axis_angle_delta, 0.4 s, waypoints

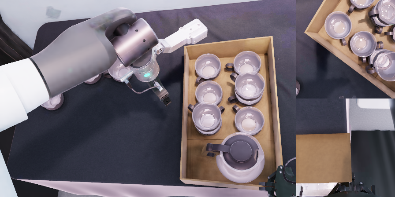R 247 -72 83, -1 71 -71, -100 -2 0, 3. L 452 194 141, 0 0 -100, -74 -67 0, 20. Camera 160 -1 875, 34 28 -90, 13 -96 -25

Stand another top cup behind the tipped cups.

right position: 0.0 0.0 0.0; rotation: 0.59 0.31 -0.74 0.1; gripper: 0.0
left position: -1.2 -10.6 1.5; rotation: -0.02 0.05 -1.00 13.2; gripper: 2.0
